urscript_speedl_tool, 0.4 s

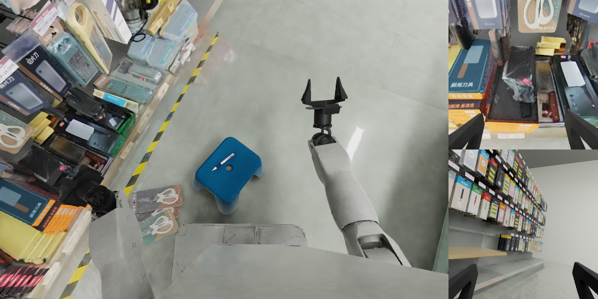R 338 630 474, -7 -54 84, 99 -15 -1, 89. L -493 703 150, -84 38 38, 41 0 91, 74. Base. Camera 1156, 0 94 34, 100 0 0

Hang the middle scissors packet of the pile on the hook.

speedl(in_tool([0.000, 0.000, 0.000, 0.00, 0.00, 0.00]), a=5) # right
rq_move(3) # right
speedl(in_tool([-0.091, -0.012, -0.092, 0.00, -0.21, -0.05]), a=5) # left
rq_move(32) # left
set_base([0.000, 0.000, 0.000])
